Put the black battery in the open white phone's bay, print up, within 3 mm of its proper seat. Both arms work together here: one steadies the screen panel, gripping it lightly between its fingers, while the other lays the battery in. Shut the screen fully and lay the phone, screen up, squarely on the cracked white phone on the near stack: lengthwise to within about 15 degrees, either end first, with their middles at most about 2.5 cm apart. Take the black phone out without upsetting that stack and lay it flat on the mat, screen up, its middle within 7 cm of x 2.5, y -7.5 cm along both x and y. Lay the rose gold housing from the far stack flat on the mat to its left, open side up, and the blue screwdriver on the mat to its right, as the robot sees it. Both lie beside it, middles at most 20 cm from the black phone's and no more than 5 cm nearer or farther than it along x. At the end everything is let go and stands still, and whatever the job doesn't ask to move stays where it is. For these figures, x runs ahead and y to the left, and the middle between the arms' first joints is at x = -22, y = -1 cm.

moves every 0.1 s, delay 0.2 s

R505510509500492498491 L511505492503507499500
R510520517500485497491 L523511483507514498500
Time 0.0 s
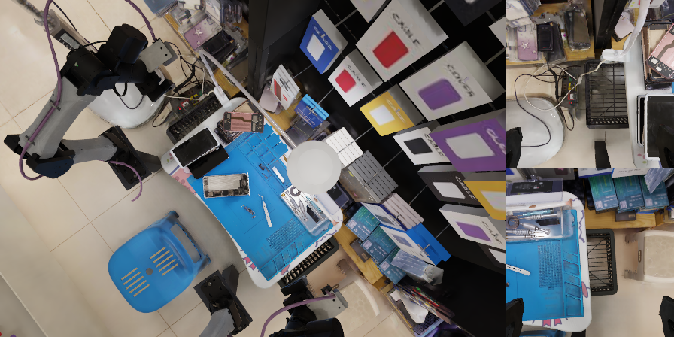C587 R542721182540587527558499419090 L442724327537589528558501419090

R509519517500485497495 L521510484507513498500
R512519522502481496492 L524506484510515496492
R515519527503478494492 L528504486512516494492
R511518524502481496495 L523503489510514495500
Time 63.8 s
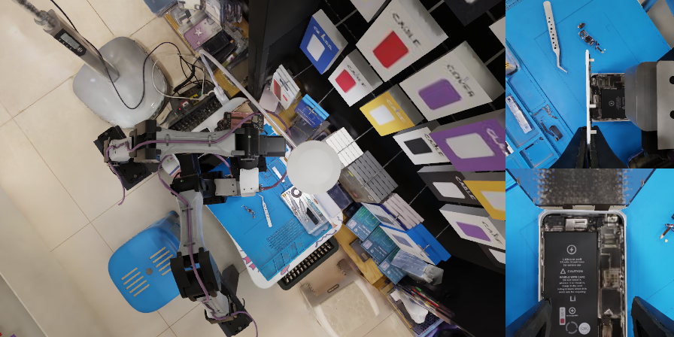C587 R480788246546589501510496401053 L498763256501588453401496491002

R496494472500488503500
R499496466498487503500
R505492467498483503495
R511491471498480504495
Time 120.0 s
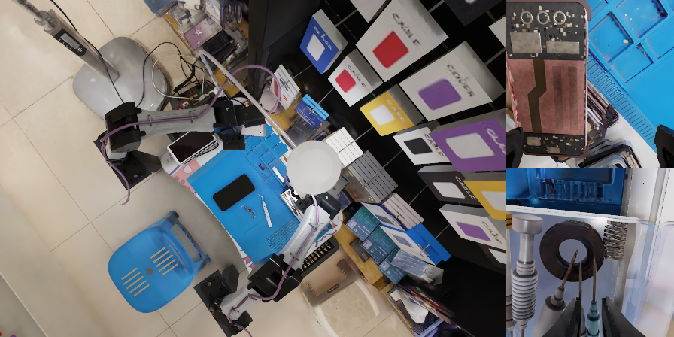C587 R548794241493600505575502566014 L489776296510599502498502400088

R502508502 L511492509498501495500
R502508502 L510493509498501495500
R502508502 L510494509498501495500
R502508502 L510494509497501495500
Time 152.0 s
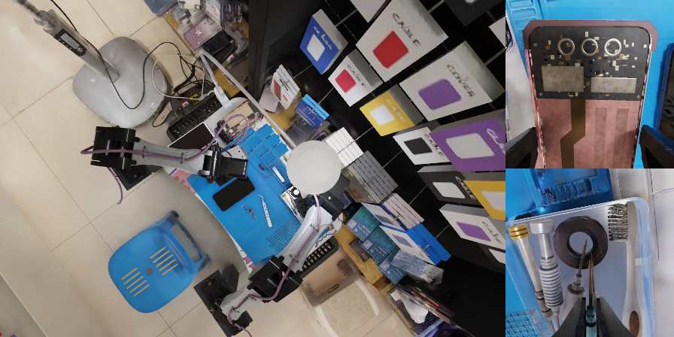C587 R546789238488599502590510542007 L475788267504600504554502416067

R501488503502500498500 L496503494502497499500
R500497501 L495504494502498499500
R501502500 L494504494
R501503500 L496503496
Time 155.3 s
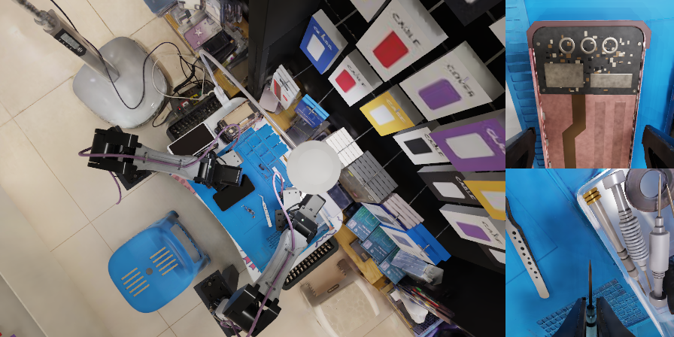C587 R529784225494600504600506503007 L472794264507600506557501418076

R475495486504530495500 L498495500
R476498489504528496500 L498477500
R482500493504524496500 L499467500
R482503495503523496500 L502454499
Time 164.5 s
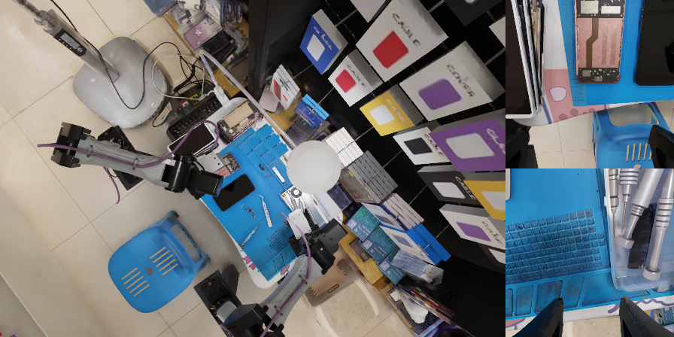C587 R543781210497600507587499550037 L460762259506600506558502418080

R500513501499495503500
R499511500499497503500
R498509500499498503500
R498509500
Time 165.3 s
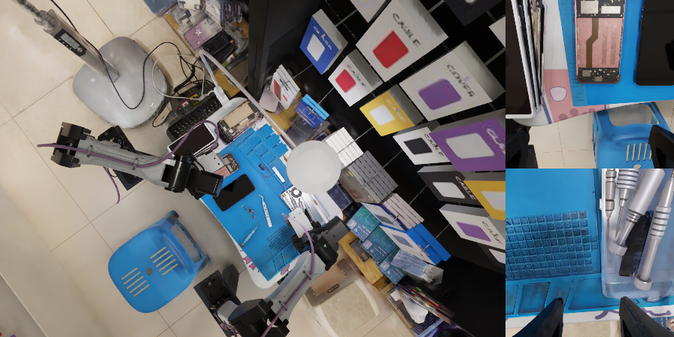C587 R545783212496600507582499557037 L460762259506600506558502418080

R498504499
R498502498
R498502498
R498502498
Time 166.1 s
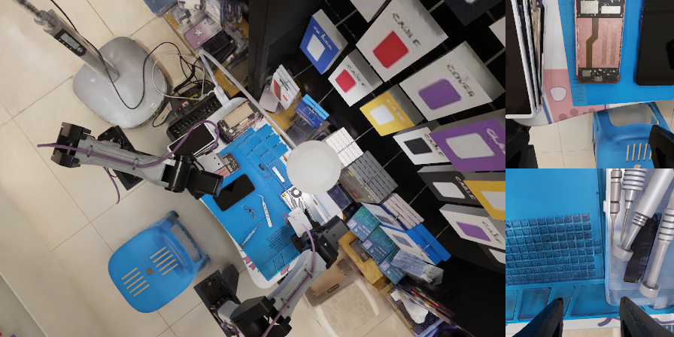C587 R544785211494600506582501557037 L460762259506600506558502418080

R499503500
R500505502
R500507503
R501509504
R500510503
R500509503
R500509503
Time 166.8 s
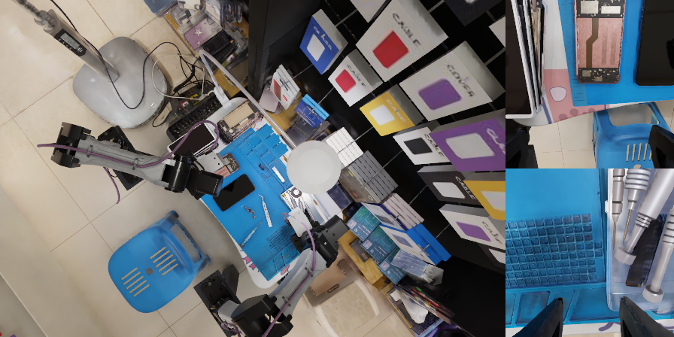C587 R544787211494600506582502557037 L460762259506600506558502418080

R500509503
R500509503
R500509503
R501509503
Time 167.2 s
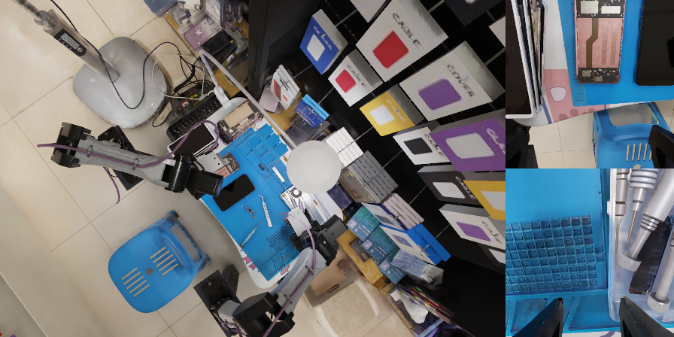C587 R544790211494600506582502557037 L460762259506600506558502418080

R501509503
R500509503
R500509503
R500508503
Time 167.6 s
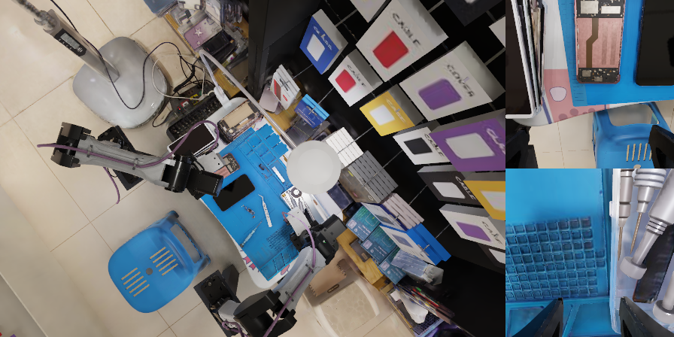C587 R544792211494600506582502557037 L460762259506600506558502418080

R500507503
R500506503
R500505503
R500505503
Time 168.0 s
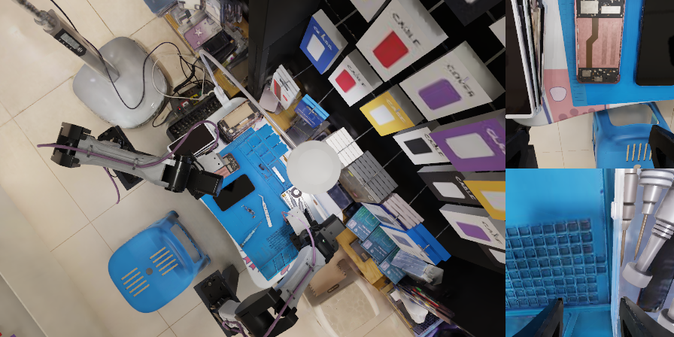C587 R544795211494600506582502557037 L460762259506600506558502418080

R500506502
R499506502
R499506502
R499504502
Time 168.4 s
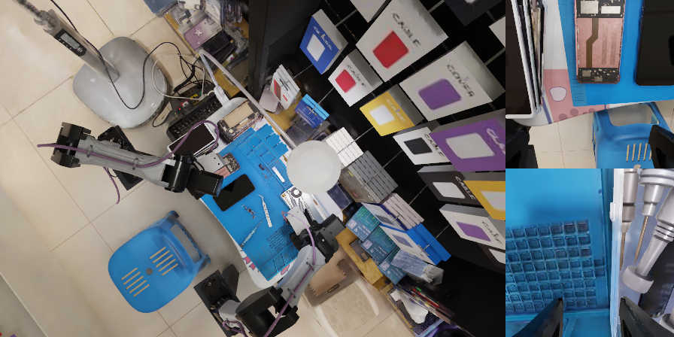C587 R544796212494600506582501557037 L460762259506600506558502418080

R499503502
R499503502
R500500500
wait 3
R500499501
R500497502
R501497504500500500507
R502498505500500500507
R506498507501500499508
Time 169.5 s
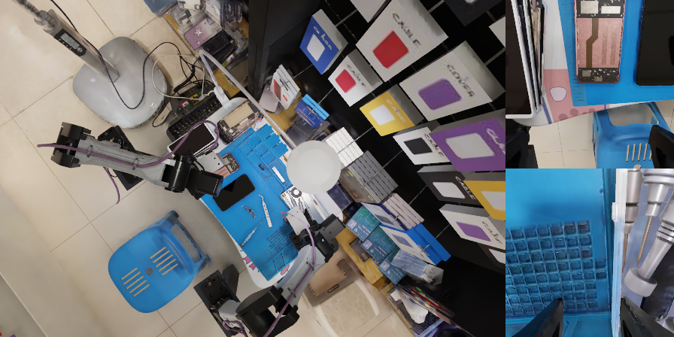C587 R544796211494600506582502557038 L460762259506600506558502418080

R509498509
R511498510501500499505
R511498510
R510498509
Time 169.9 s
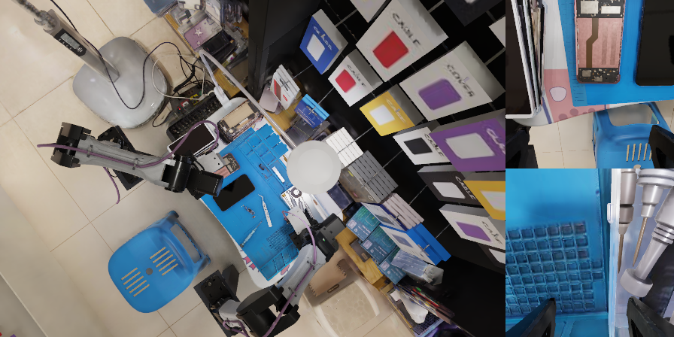C587 R545796212494600506582502557047 L460762259506600506558502418080

R508498507
R506498506
R504498505
R503498503
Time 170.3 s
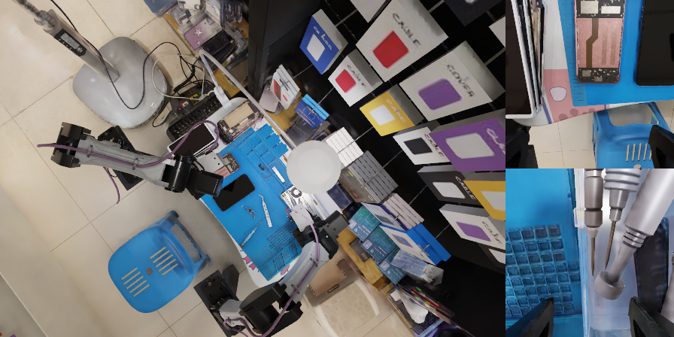C587 R547796215495600507582501557049 L460762259506600506558502418080

R502498503
R501492502
R500485501
R499468500
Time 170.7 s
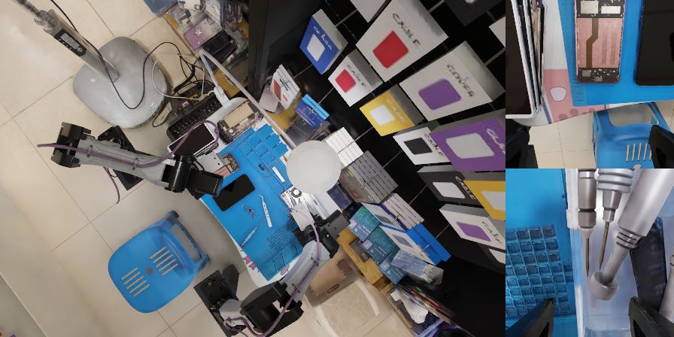C587 R548796215495600507582501557049 L460762259506600506558502418080

R499452500
R494438495
R488429488
R479427478
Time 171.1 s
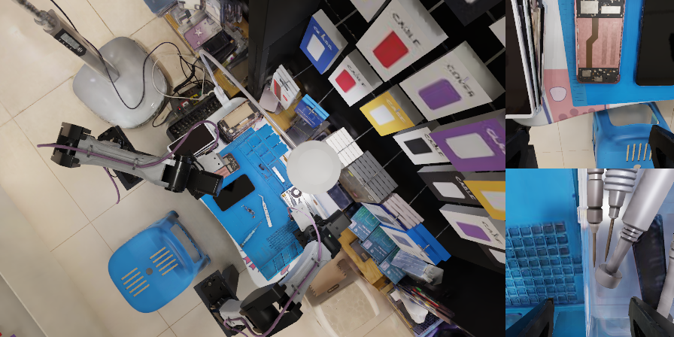C587 R547792214493600505582503557049 L460762259506600506558502418080

R474431471
R480451477
R486472484
R491488491
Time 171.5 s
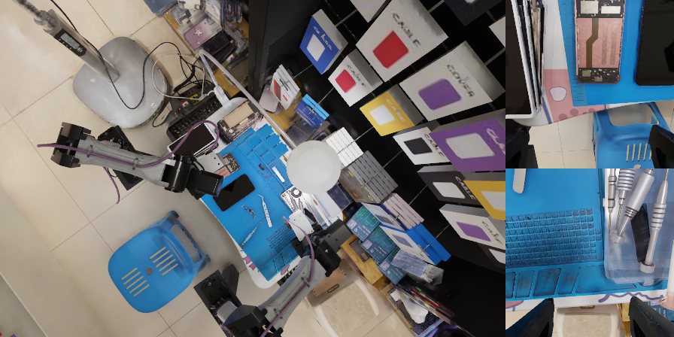C587 R543772210496600508582499557049 L460762259506600506558502418080

R495493495
R497493496
R497493497
R498493498
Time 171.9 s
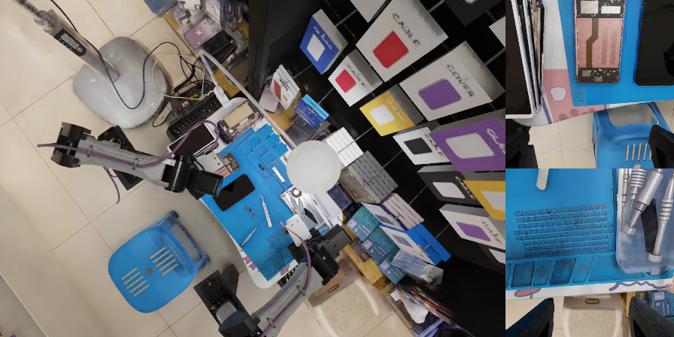C587 R541769207494600506582501557049 L460762259506600506558502418080

R500493499
R501494500
R501494500
R502496501
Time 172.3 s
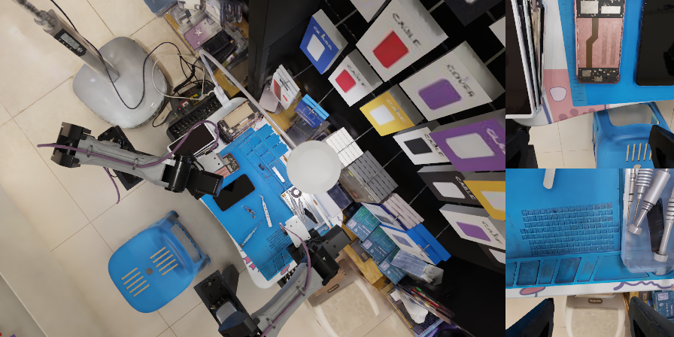C587 R540769206493600506582503557049 L460762259506600506558502418080

R501498501
R501499502
R501500502
R501500502
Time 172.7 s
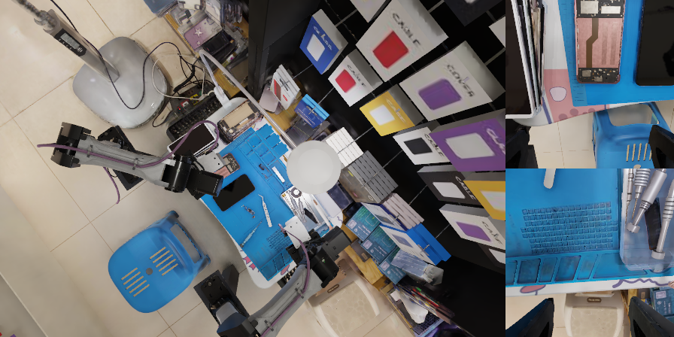C587 R540767206494600506582501557049 L460762259506600506558502418080

R501500501
R501500501
R501500501
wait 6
R487503498499498499495
R472506494499497499495
R459509489498495499491
R467507491497496499493
R470508492497497498491
R469511490497498498491
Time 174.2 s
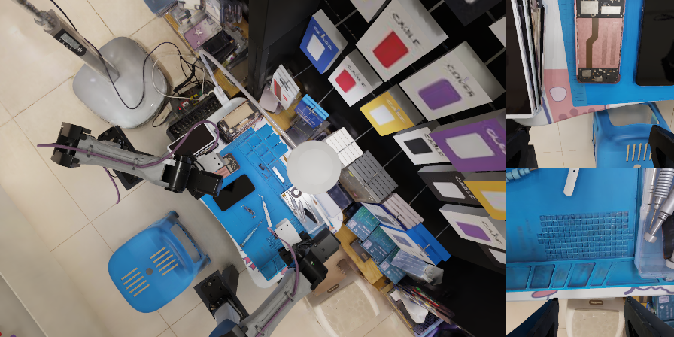C587 R532768205494600507580500560041 L460762259506600506558502418080

R458515485495497498491
R470511488496498498495
R473510489496498498491
R471512489496498497491
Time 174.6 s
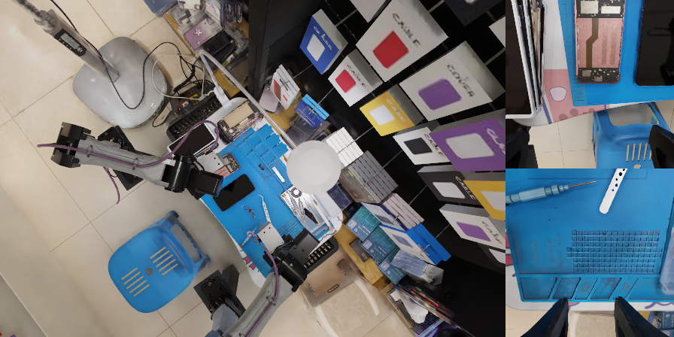C587 R520770203495600506576500565029 L460762259506600506558502418080

R461515485495497498491
R470511487495498498495
R473511487496499497491
R470513487495499497492
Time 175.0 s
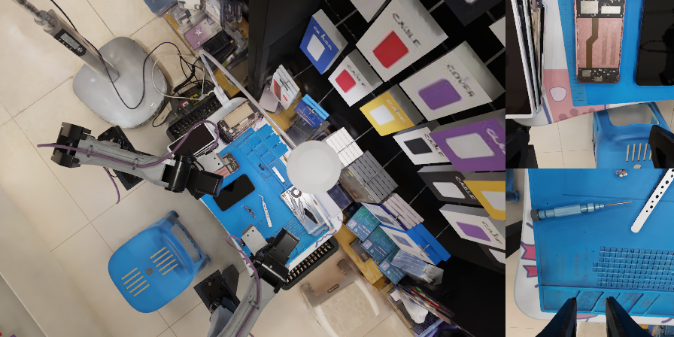C587 R510772201496600505573500569018 L460762259506600506558502418080

R461516483494498497494
R462522484495499497495
R467529485495500497495
R478528488495502497500
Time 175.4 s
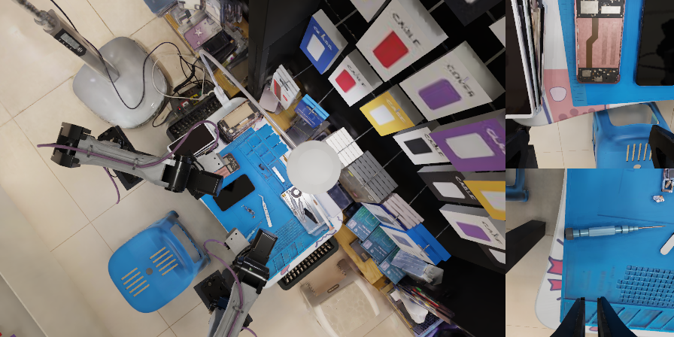C587 R498774199497600503568499573006 L460762259506600506558502418080

R487534493497503497500
R494539498499504497500
R496540498499503497500
R498537499498503497500
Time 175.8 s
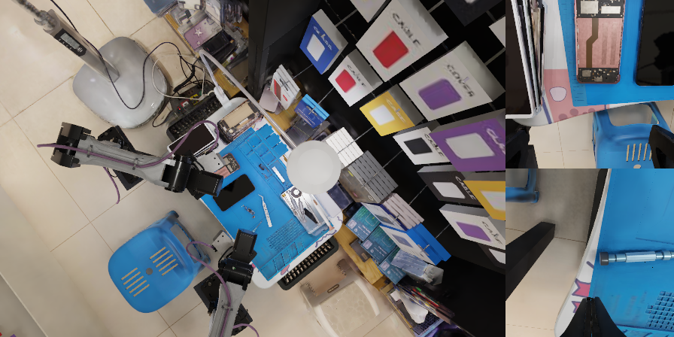C587 R490782196497600501567501574000 L460762259506600506558502418080

R500532501500502497500
R503525502500502497500
R505519502499501497500
R507512503498501497500
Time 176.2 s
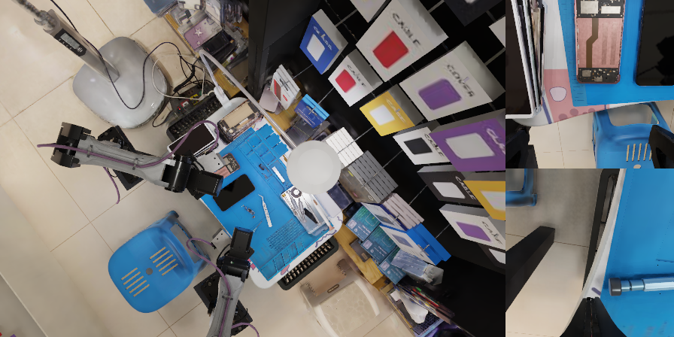C587 R488791196497600501568501573000 L460762259506600506558502418080

R508509502498501498500
R509507503497501498500
R510505505498500498500
R509504504498500498500
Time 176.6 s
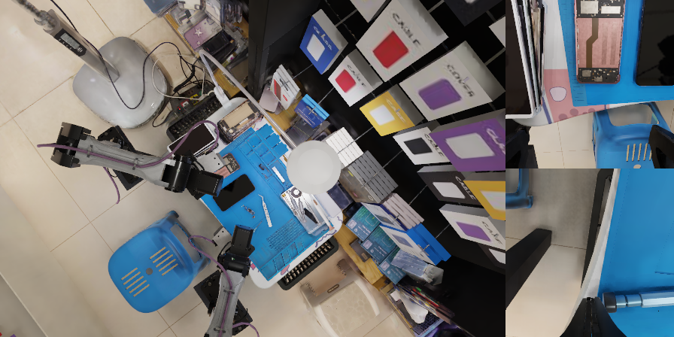C587 R489794197498600501569501573000 L460762259506600506558502418080

R506504500498499498500
R503492495498499498500
R500481492497499498500
R505461491497499498507
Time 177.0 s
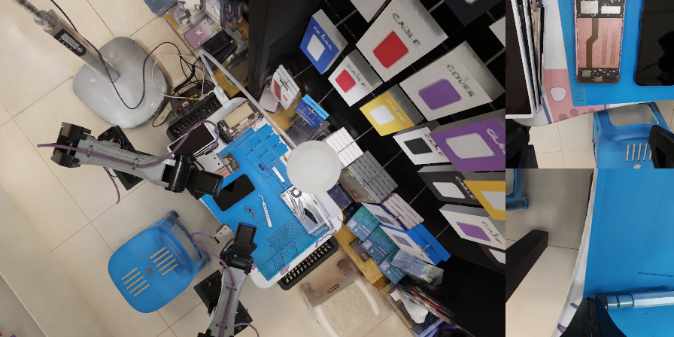C587 R490794199498600502569500572000 L460762259506600506558502418080

R509448489497500498507
R522446478495500498523
R533451466492499499521
R540457456490498500532
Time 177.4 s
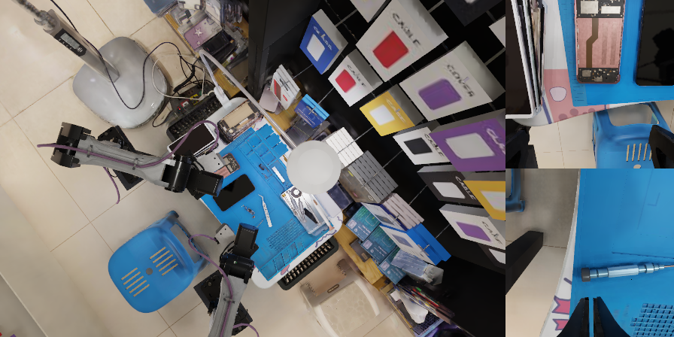C587 R493781202500600507570495572007 L460762259506600506558502418080

R541459455489495501522
R524474465490493502512
R507488476491492502500
R494502483491492503500
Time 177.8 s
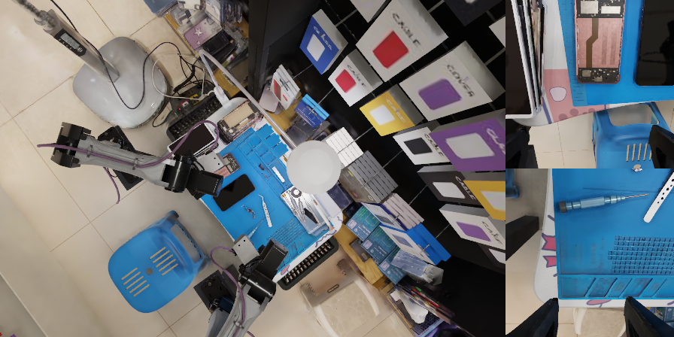C587 R508764194502600507574494567044 L460762259506600506558502418080

R494505487493495502500
R497505491494497501500
R498505492495498501500
R498505493495499501500
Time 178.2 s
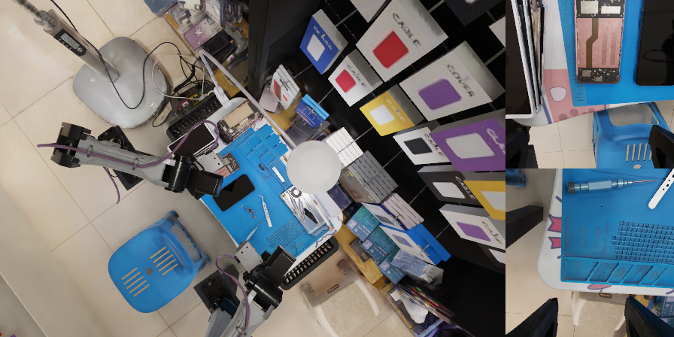C587 R509762191500600504570497571044 L460762259506600506558502418080

R499505495496499501500
R499504497
R499503498
R499502499
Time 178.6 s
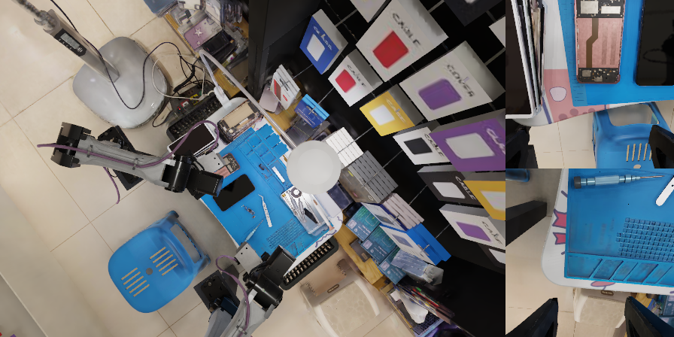C587 R509762189500600500569500572044 L460762259506600506558502418080

hold
hold
hold
hold
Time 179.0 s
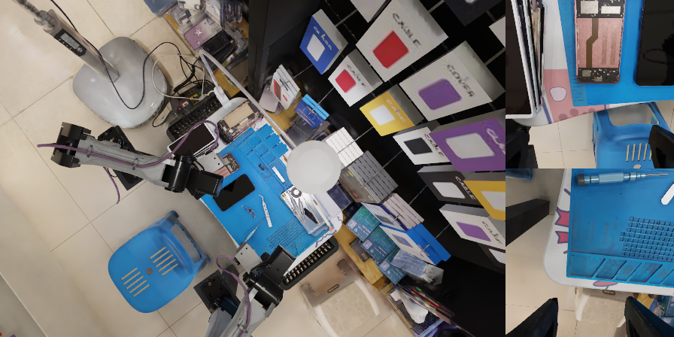C587 R508763189500600499569501572044 L460762259506600506558502418080

hold
hold
hold
hold
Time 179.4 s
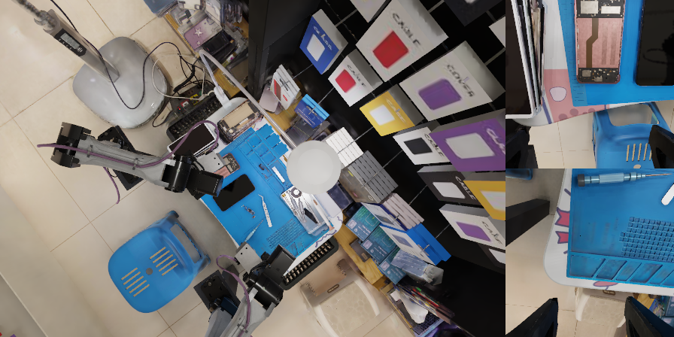C587 R508763189499600499569501572044 L460762259506600506558502418080

hold
hold
hold
hold
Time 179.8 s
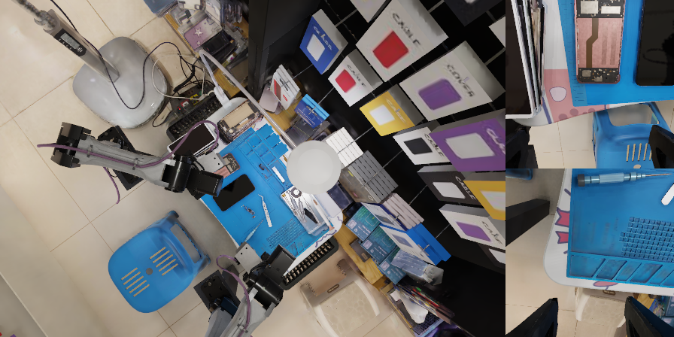C587 R508763189499600499569501572044 L460762259506600506558502418080

hold
hold
hold
hold
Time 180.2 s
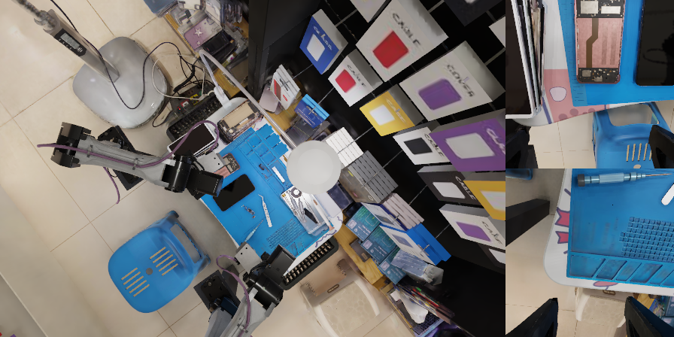C587 R508763189499600499569501572044 L460762259506600506558502418080

done
